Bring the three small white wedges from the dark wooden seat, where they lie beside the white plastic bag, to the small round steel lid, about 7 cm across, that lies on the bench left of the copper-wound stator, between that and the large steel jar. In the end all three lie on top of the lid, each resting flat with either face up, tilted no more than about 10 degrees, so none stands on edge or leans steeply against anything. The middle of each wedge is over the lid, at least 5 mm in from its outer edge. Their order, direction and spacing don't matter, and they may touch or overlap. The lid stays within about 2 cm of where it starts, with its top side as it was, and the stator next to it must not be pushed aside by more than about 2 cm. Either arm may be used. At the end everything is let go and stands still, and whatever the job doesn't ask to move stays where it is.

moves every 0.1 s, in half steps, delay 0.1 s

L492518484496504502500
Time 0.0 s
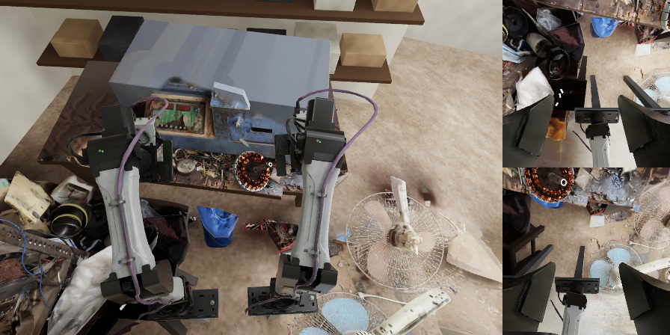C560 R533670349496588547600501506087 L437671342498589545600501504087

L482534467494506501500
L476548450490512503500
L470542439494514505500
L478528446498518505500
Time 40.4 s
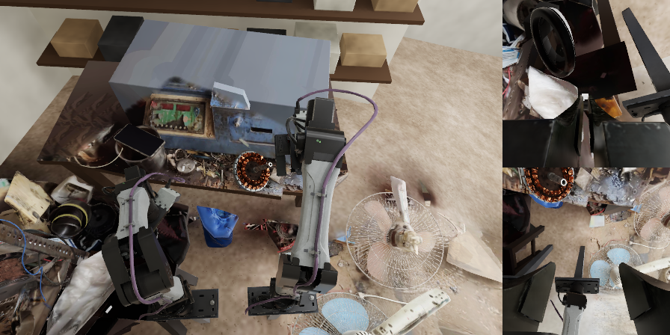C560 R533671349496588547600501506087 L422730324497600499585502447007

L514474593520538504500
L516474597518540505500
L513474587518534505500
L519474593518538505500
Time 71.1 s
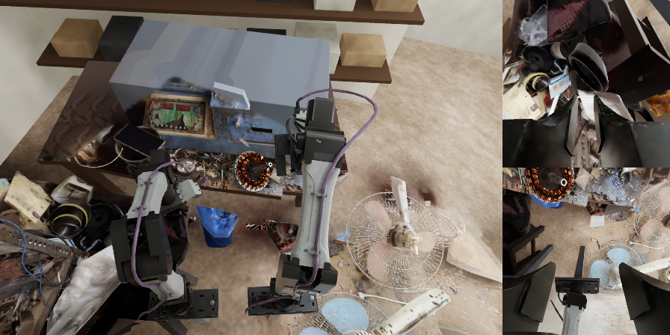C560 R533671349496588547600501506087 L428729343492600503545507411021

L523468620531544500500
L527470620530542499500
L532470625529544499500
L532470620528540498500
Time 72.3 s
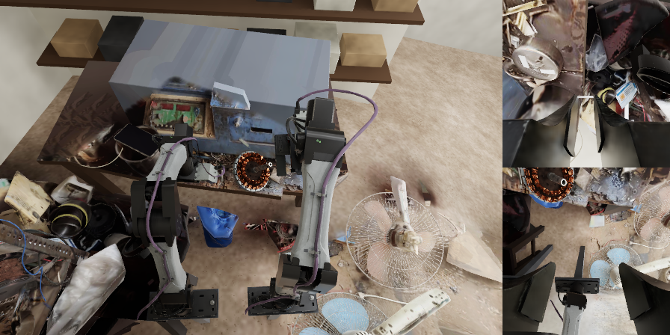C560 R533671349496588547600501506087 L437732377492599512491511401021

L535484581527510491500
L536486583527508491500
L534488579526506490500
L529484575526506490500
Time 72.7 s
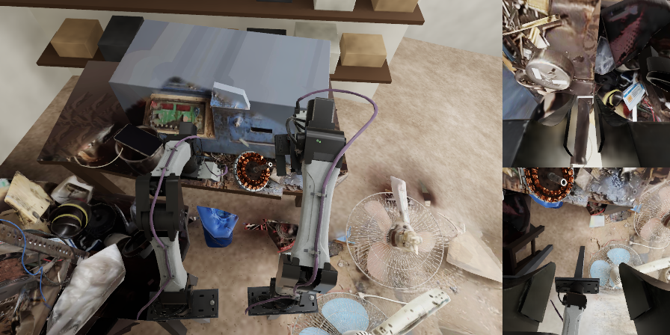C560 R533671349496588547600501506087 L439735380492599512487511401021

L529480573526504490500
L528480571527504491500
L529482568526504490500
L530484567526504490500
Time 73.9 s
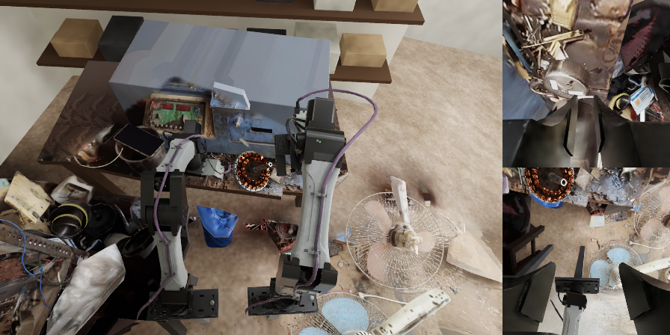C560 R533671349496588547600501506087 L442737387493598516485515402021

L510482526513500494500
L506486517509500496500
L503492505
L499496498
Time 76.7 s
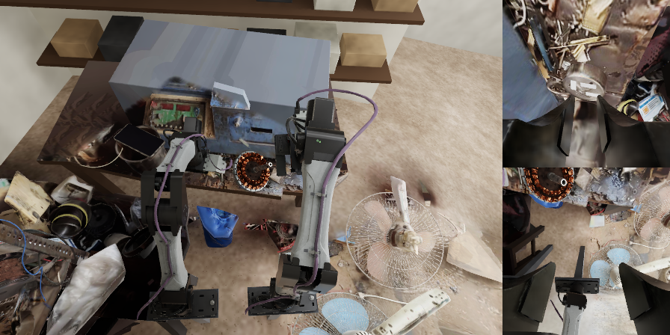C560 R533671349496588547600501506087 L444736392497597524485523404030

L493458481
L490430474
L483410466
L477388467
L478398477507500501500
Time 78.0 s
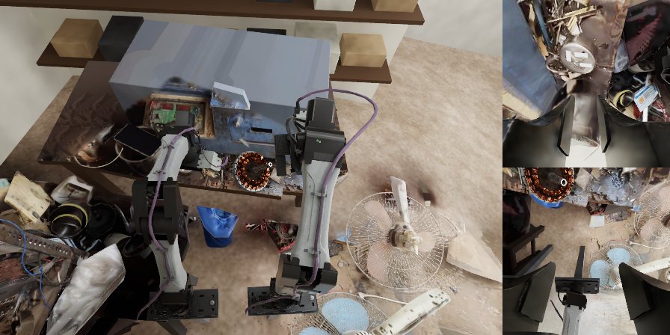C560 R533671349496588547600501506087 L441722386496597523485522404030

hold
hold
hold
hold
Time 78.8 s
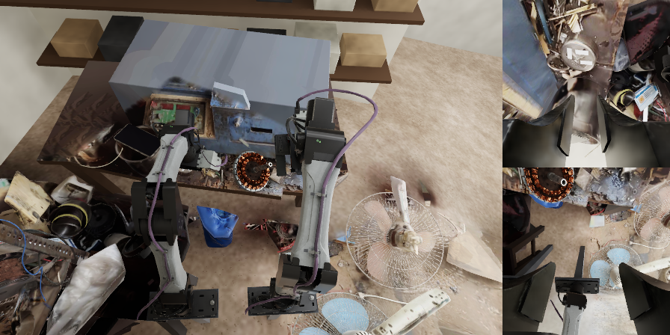C560 R533671349496588547600501506087 L441721386496597523485523404030

hold
hold
hold
hold
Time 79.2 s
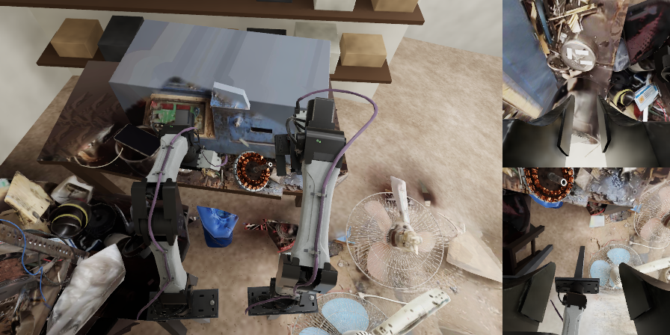C560 R533671349496588547600501506087 L441721386496597523485523404030

hold
hold
hold
hold
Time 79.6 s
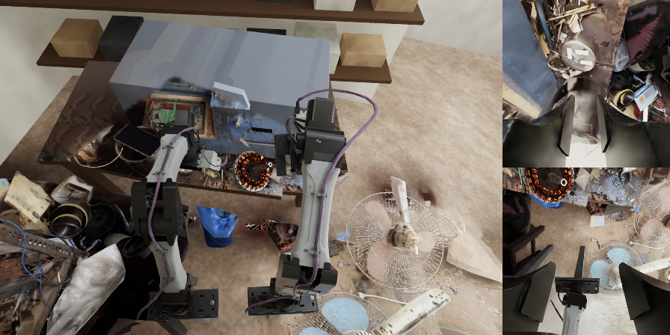C560 R533671349496588547600501506087 L441721386496597523485523404030

done
